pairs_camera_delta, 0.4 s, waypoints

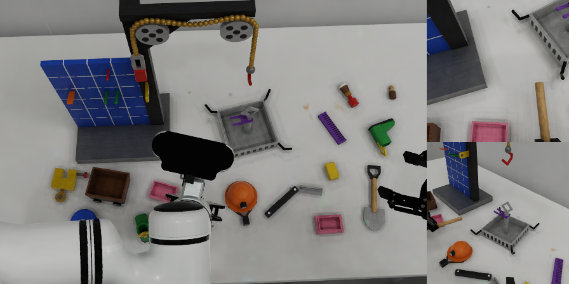R 268 49 681, -62 -25 75, 64 -71 30, 62. L -29 99 772, 1 2 100, 98 21 -1, 8. Camera 794, 0 -40 -92

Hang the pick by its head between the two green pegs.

R: position x=+0 y=+0 z=+0 | L: position x=-28 y=-29 z=-9 rotation rx=+10.3 ry=-3.3 rz=+34.8 grip=-8
